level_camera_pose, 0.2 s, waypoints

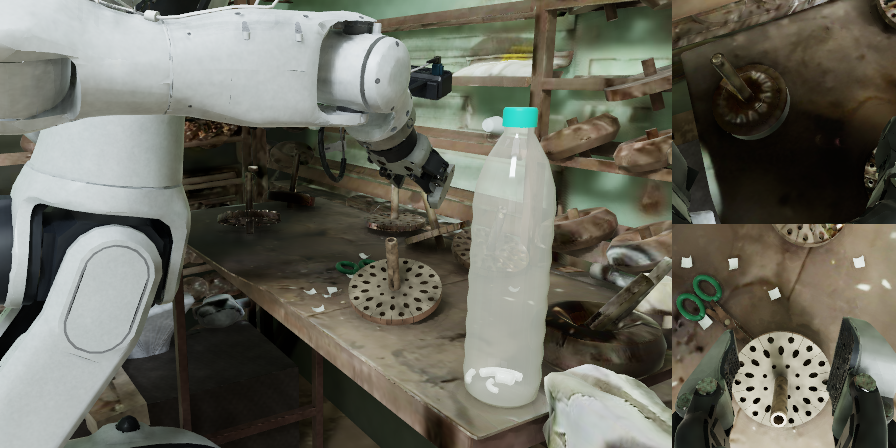R 116 140 805, 41 59 69, 81 11 -57, 60. L -155 105 1415, 79 58 19, 24 0 -97, 120. Camera 313, 0 23 97, 100 0 0
R529535451541559569581511443060 L461526604579558519524500403120

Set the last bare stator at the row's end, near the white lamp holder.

R523536444537559572586507450060
